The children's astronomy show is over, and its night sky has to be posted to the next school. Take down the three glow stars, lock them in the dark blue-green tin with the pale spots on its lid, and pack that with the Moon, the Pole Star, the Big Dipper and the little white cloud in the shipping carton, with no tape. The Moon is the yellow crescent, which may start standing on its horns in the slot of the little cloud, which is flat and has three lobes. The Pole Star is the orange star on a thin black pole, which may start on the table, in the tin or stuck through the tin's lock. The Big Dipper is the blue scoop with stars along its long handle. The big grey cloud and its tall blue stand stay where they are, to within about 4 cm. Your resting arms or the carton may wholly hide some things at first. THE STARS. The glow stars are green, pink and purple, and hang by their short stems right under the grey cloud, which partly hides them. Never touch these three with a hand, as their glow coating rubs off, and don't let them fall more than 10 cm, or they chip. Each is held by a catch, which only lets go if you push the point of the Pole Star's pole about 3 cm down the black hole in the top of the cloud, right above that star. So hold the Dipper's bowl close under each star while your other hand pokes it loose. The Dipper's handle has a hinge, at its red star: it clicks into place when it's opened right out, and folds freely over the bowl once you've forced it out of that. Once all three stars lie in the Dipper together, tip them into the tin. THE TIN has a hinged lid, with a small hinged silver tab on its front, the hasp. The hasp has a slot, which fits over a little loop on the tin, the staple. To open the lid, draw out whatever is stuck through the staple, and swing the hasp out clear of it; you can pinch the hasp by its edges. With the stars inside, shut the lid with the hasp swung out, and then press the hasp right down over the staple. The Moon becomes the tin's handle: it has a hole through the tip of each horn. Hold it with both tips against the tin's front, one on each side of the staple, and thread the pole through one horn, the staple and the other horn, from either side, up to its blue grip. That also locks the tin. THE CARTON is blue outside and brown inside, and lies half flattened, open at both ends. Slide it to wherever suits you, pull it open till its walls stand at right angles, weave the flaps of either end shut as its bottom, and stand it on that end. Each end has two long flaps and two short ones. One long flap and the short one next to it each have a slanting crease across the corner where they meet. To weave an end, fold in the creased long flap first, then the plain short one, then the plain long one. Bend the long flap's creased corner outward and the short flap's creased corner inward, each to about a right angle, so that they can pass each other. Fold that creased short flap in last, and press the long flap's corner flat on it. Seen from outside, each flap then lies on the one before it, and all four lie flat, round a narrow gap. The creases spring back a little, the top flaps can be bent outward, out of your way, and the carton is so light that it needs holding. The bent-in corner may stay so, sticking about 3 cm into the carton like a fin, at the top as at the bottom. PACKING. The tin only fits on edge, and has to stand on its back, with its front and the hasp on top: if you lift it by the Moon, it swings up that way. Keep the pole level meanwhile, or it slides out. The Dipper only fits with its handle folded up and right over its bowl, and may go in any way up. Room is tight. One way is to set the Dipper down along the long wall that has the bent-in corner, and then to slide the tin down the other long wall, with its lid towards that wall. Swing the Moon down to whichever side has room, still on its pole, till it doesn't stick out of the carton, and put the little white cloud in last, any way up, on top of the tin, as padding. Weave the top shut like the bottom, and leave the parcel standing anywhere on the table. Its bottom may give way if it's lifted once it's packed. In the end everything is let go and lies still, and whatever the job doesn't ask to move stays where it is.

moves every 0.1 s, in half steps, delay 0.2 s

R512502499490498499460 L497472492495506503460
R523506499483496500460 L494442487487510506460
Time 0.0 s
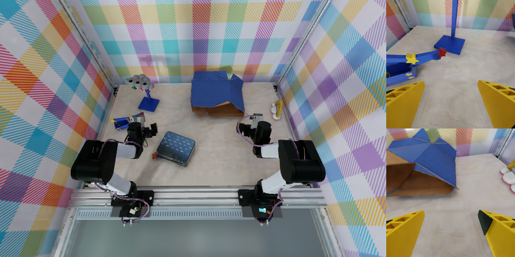C560 R578699372496545589600509500094 L429700372494547588599495509094

R522502500483494500465 L494432487488512508460
R529476514487494499485 L488436501483520511481
R530456523492492498492 L483472504471528517490
R541448528493492497500 L478496503460534522500
R544448526492492498500 L481494503460538522500
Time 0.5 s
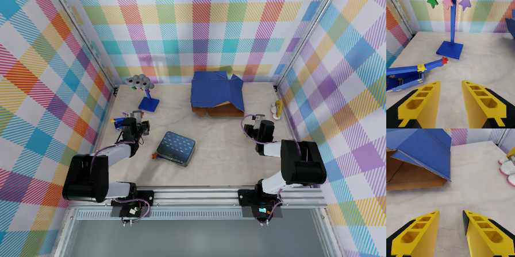C560 R583702371498555583600509497040 L427691371496551586600500504037

R541454521490492499500 L485496503460542522500
R539456519487492499500 L486506500457544522500
R539456519487492499500 L485512496455544523500
R541458521487494499500 L483508492455544523500
R542466520483496500500 L484502491455544523500
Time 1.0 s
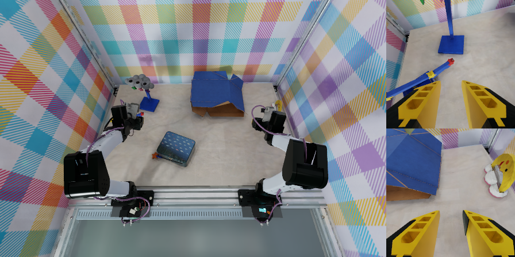C560 R594695376500560580600508494040 L421687374503568573598513485037

R541476518478496500500 L482500491454544521500
R542486520477496501500 L482502488454542521500
R543488517475498502500 L480502485453542520500
R543492517475498502500 L478506481453542520500
R544492519474498501500 L475506481453540520500
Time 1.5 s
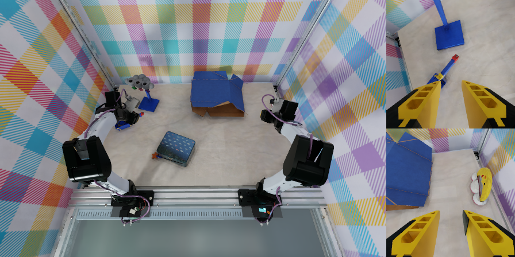C560 R606687381504567574599505490040 L416685378505585552587521456037

R545496520474500501500 L471510478451538521500
R547498519474500501500 L468514478451538523500
R548502518473502499500 L464518476449538525500
R552504516473504499500 L463522474449536525500
R553510515472504497500 L463524470449536525500
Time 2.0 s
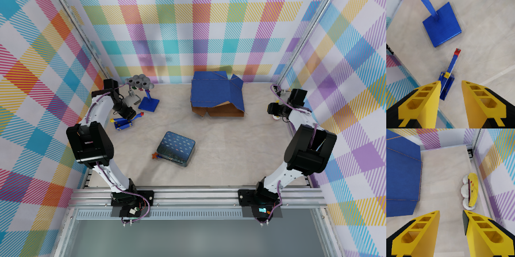C560 R615685388505576565599504488040 L411685381504595531572519433037

R550512510473504499500 L463522467451534523500
R538514503476502500500 L471518464457526519500
R530512502482502498500 L477514465465522516500
R526508502486500497500 L482512469470516513500
R523504506489500498500 L485510474473514511500
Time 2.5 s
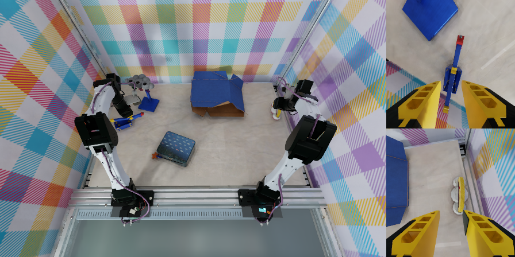C560 R623686392507582556599502485040 L406687382495599513556513418036

R524500508492500498500 L487510480477512508500
R524500508493502497500 L488512479477510506500
R522500507493502497500 L491510480477510506500
R523502509493502497500 L492510481478508507500
R522502507494500499500 L494510480480508506500
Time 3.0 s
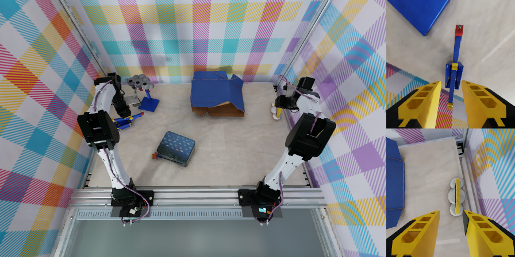C560 R626685395507584554599501484040 L404688382492599508551511414036

R518502502 L494508477482506505500
R513502498 L493506476482504502500
R511502498 L494506477485502503500
R509502499 L497506478485502503500
R510502501 L498508479484502501500
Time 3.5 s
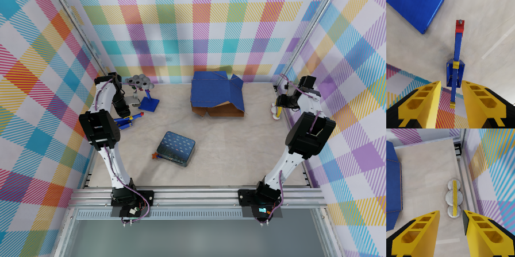C560 R628685396508584553599501484040 L402688382490599505548510413036

R509502499 L498506482487502502500
R505504497 L499504484490502499500
R502502496 L500502486494500499500
L500500493
hold
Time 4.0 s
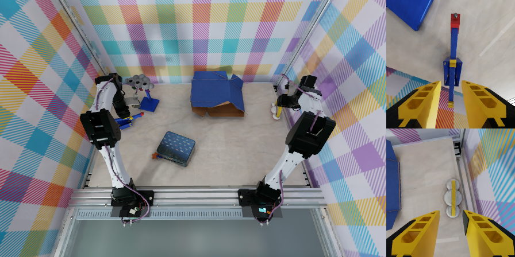C560 R629686396508585552599501484040 L402689380489599499547505412036

hold
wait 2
R507516517502502499500 L499516503498504501500
R511532531503504498500 L500532507496506501500
R510530529503504498500 L500532507496506501500
R510530532506504498500 L497542507496504501500
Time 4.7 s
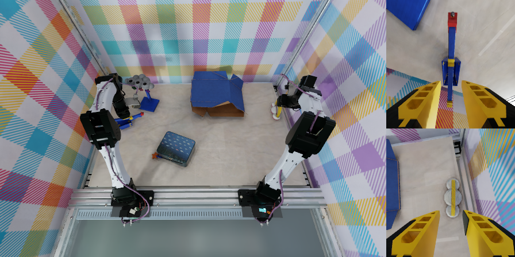C560 R629688396508586551599500484040 L402690380489599498547504412036

R509520535509504496500 L497542509497504502500
R510516539512504497500 L495540511
R508508533511504498500 L494534513
R506506530509504499500 L496530512501502502500
R505502528509504499500 L498526511501502502500
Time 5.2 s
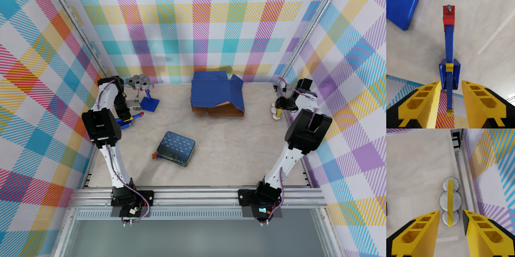C560 R631696399509587549599500483040 L402695379489599495545500411036

R502504528509504499500 L498526508
R502510525507504500500 L497526507498502501500
R501510523507504500500 L497526507
R500510524507502500500 L498526508
R500506524507502500500 L498524508
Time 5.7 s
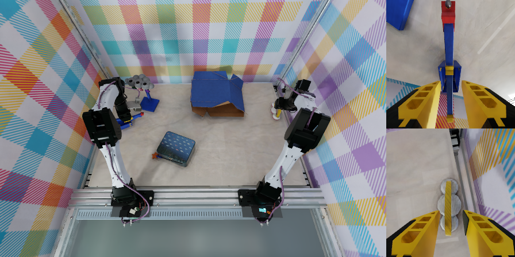C560 R632698400509587549599499483040 L402696379489599494545500411036

R500500524507502500500 L498522508
R498496523509502499500 L498518508
R496492519509502499500 L498516508
R497492517509502499500 L498516508
R496492515507502500500 L499516506
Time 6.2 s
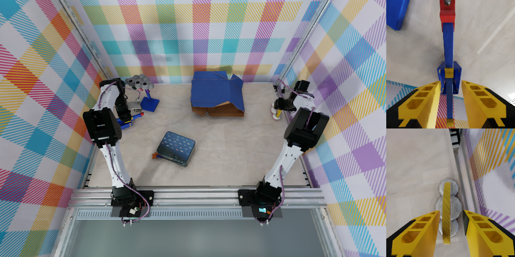C560 R633701402509587549599500483040 L402698379489599494545499410036

R496494515507502500500 L499512506
R494496513506502501500 L499504503
R494498509
R493500504
R496502501
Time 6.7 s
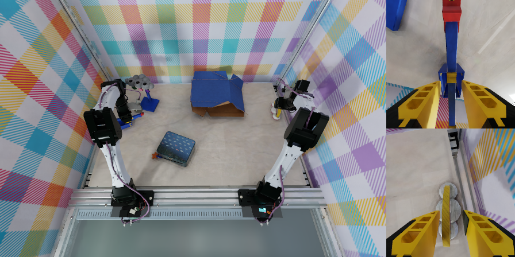C560 R633700403510585551598500482040 L401700380488599494544500410036

hold
R498504497
R498504497
R498504497
R498504497
R498504497
R498502497
R498502497
R498504497
R498504497500500500460 L502498499500500500464
R499504496497500499460 L502498499500500500464
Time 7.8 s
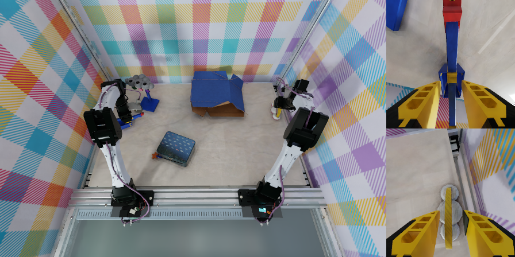C560 R632699404510585552598500482040 L401700380488599494544500410036

R501502497500500500484 L502498499500500500485
R502498499500500500492 L500498500500500500490
R502498499500500500492 L500498500500500500490
R502498499500500500492 L500498500500500500490
R502498499
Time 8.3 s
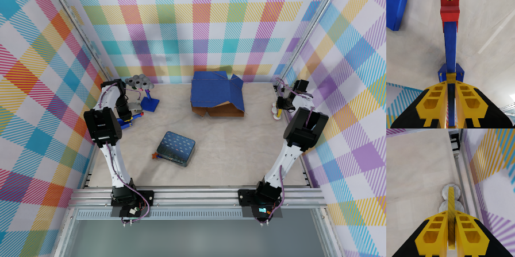C560 R632700404510585552598500482008 L401700380488599494544500410010

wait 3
R498496482502506499492 L504484488507492496490
R494492466503512498492 L506468477513486491490
R485494445502516499492 L510452454517478486490
R478498431497516502492 L514434442521472481490
R479500444492512503492 L520426448525466473490
R482504462491506504492 L524428453528462467490
R486482476491502504492 L534440460525458459490
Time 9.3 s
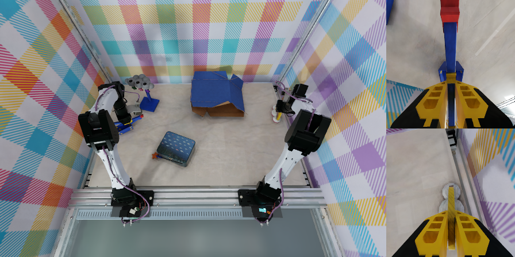C560 R630700397513584553597500476008 L404695372492600496549500413011

R485462474491502504492 L543450464523458456490
R485440474491502504492 L548452468522456454490
R487418480493502504492 L551450468523456451490
R492400491498502501492 L549446469523456451490
R497384502506500498492 L549444469525456452490
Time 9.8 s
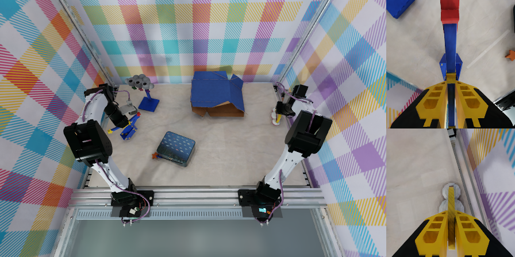C560 R629698392512587547597500475008 L409685360512599506569496428011

R499396506509500496492 L550444471524458450490
R500416507511500495492 L551444473524458450490
R497438473508488487492 L552442480523458451490
R496450445508476480492 L553442486521460452490
R496452437509474477492 L545448496520468458490
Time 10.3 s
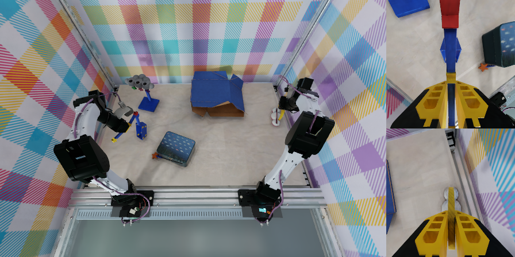C560 R629689393512587548597500475008 L416679351529594517582485444011

R504450437513468472492 L549448501514470457490
R513450441515464468492 L554446505509470456490
R511458449513466472492 L551450507508474458490
R508458447513462472492 L563444515501476458490
R505458446516456470492 L575440522494478456490
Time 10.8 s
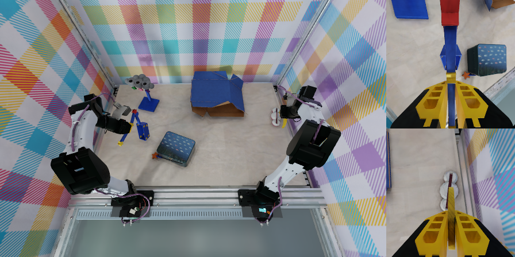C560 R627688378514587547599490489008 L423672347542587526587470460011

R500462450514460474492 L573444526492484460490
R502462453516462470492 L574438539487488458490
R502462460518460466492 L574442549477492458490
R500468464516464470492 L569452545476494461490
R502478470518470462492 L572452539473494460490
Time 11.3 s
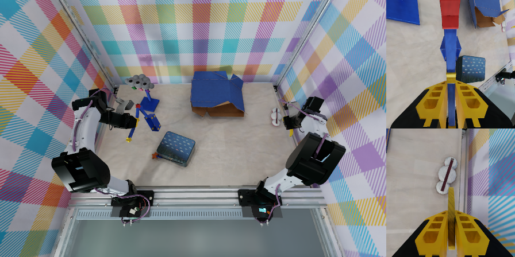C560 R628687364517585550597476508008 L433665351553581525584454471011

R500486478520474455492 L572450529472492458490
R497500485523480448492 L575446536474492457490
R507496500525488440492 L576448538475492456490
R514490517530494437492 L574452535475488456490
R513486527531496436492 L573454533477486455490
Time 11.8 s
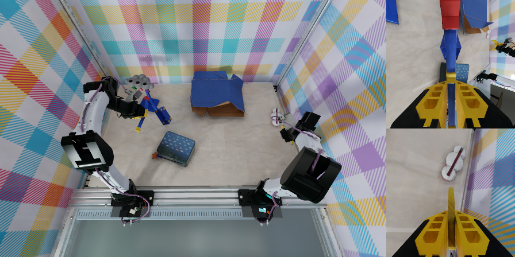C560 R625695352526579556587456521008 L445660361565575511576437483011

R516484528533498437492 L569456528480484453490
R515482526533500437492 L567456528482482452490
R517474529535502438492 L564458527487480451490
R517476529537504437492 L563462530489480452490
R517480525535506438492 L560468525490478453490
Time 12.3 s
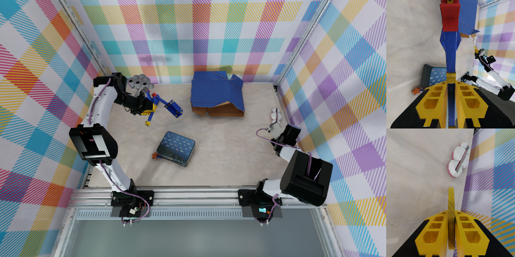C560 R622703351543565563571433521008 L455657364575566507566425498011

R511486517534506439492 L558458521495478453490
R506498506518504462492 L556444518502476453490
R501508494505502482492 L554432516506476452490
R500506493 L552426513509478453490
R501506494 L551426514509478453490
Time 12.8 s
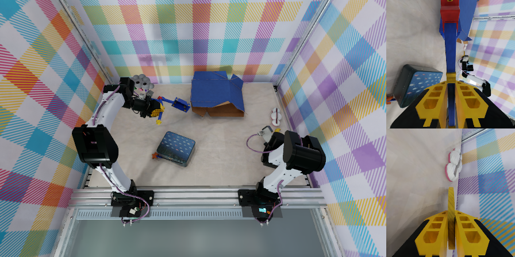C560 R621706354559540570546412512008 L464661365584554511551417521011

R501506494 L548430511509480453490
R501506494 L549430508511480452490
R501506494 L547426505512482453490
R501506494 L545420503515482454490
R501506494 L544418504516480456490
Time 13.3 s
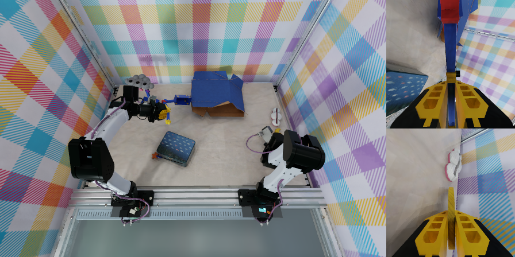C560 R621706354559539570545412511008 L473661364589539524528412538011

R501506494 L540420502517480457490
R501504494 L537424504517476460490
R499504496 L531426506518474462490
R499504496 L518424509523480470490
R499504496 L513424508527486475490
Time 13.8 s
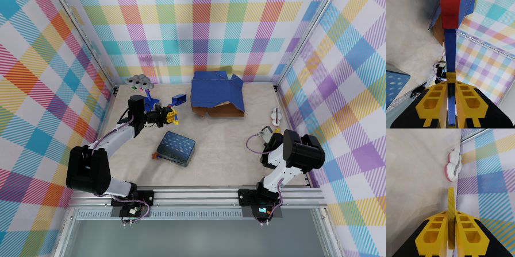C560 R621706354559539571545411511008 L482662361591525534506413550011

R501504494 L509428506528490481490
R501504497 L511438498528494484490
R501504497 L509446492524496486490
R499504498 L507448493524496486490
R501504497 L509448492525496488490
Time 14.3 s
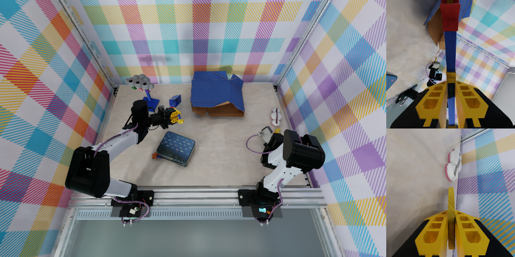C560 R621706354559539570545411511009 L485661361590520539497415552011

R501504497 L509446492525496488490
R501504497 L504442495527498489490
R499504498 L499438498528498488490
R499504498 L497438499529498490490
R499504498 L497438499529498490490
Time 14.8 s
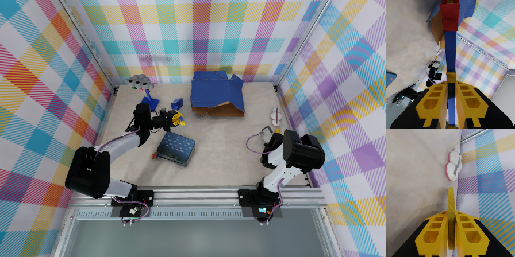C560 R621706354559539570545411511008 L487663359590520539495416554011

R499504498 L497440499529498490490
R499504498 L497440499529500490490
R501504497 L498444501528500491490
L499456503524500493490
L499470503518500495490
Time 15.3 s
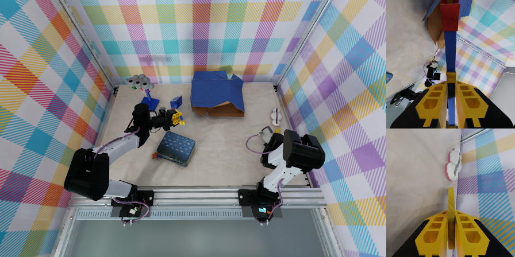C560 R621706354560539570545411511008 L486660359590517541493414551011

L499482503512500497490
L498490501506500498490
L500494500
hold
hold
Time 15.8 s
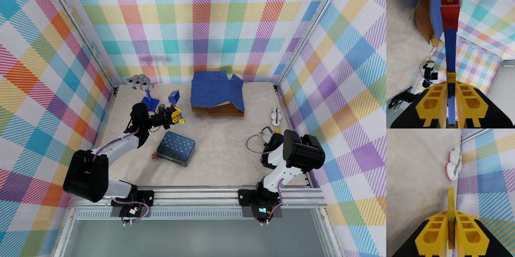C560 R621706354560539570545411511008 L487655360590511542490410543011

hold
hold
R500500500498500501520
R500500500498500501520
R498498501500500500516
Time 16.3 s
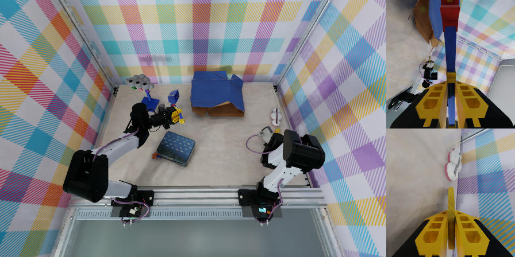C560 R621706354560539570545412511010 L487655360590510542490410543011

R494510502497496502500
R494510502496496501500
R494510502496494501500
R494510502496494501500
R494510502496494501500
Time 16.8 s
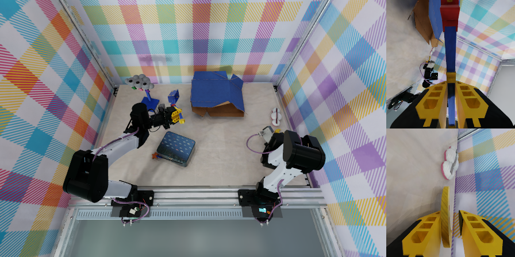C560 R622705353562537569545411508026 L487655360590511542490410543011

R494510502496494501500
R494510502496494501500
R492510503496494501500
R492510503496494501500
R492510503496494501500
R494510502496494501500
R494510502496494501500
R494510502496494501500
R492510503496494501500
R492510503496494501500
R492510503496494501500
R492510503496494501500
R468496495499494506509
R442482489501494512509
R424474484500494514505
R423470508511492524500
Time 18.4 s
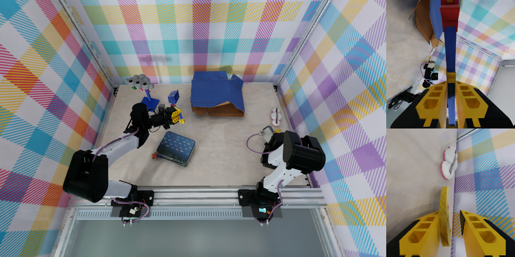C560 R620704352561539569547412508034 L487655360590511542491410543011

R437460535524496532500
R443450555536500539500
R440438572543500543500
R434428581546498546500
R432418585550498549500
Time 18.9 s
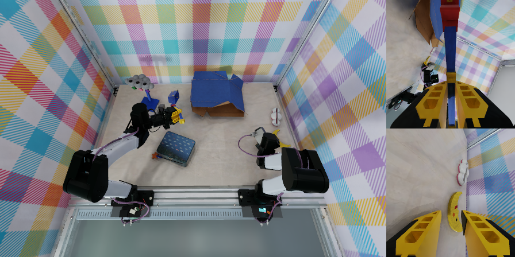C560 R605705352549550572564424509035 L487655360590511542491410543011

R425408586553496551500
R421402587555494553500
R414398584554494555500
R412394584552494556500
R407388580549492559500
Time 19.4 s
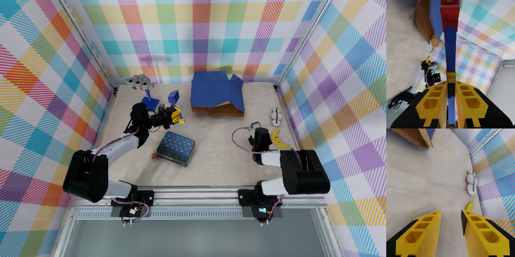C560 R594703358538552576581442499035 L487655360590511542491410543011

R406388575547492560500
R403386567544492562500
R400388562542492563500
R398386556541492564500
R399382554539494565500
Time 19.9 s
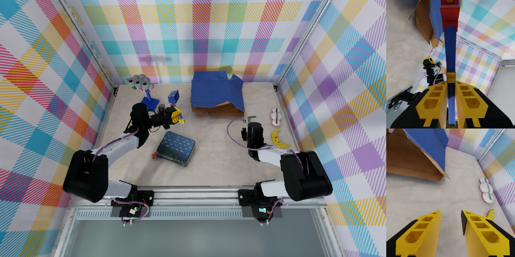C560 R579698364522553582595471493035 L487655360590511542491410543011

R397378548536494565500
R422386545533494550500
R421386541532492551500
R415386535530492555500
R397378533530490562500
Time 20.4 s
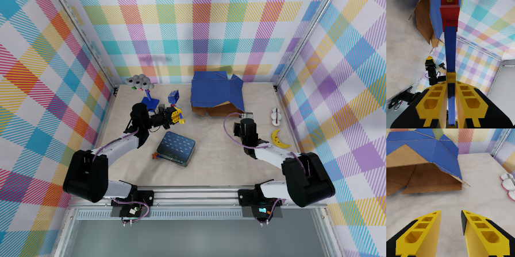C560 R565692367507553585599502490035 L487655360590511542491410543011

R414380534531490549500
R416378530527492551500
R414378522525492555500
R397370516524490564500
R417378520525492551500
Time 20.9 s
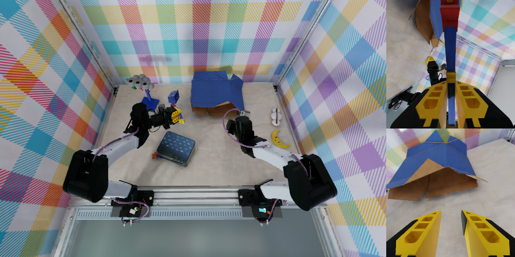C560 R552687366494554584595529488035 L487655360590511542491410543011

R417376517524492554500
R415376509519492557500
R400368502516490564500
R418372507521490553500
R420370503520492554500
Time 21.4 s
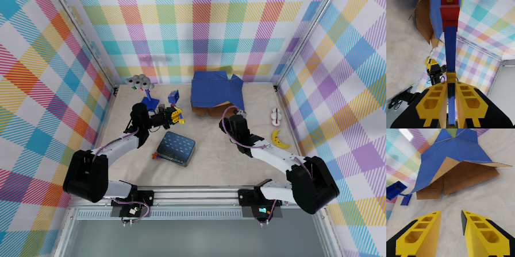C560 R540681363481554582584552486035 L487655360590511542491410543011

R417372495515492558500
R405362487511490563500
R423368496516490552500
R424368491514490553500
R423372482509490557500
